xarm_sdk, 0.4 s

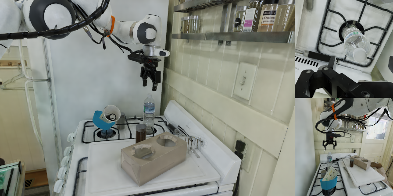R 684 265 248, 0 0 -100, -10 100 0, 86. Camera 253 -545 510, 44 84 -32, 89 -45 5
arm.set_servo_cartesian([684.2, 265.0, 247.9, 179.9, -0.1, -174.5])
arm.set_gripper_position(845)

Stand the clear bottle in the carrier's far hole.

arm.set_servo_cartesian([689.3, 268.2, 241.6, 179.8, -0.2, -174.7])
arm.set_gripper_position(846)
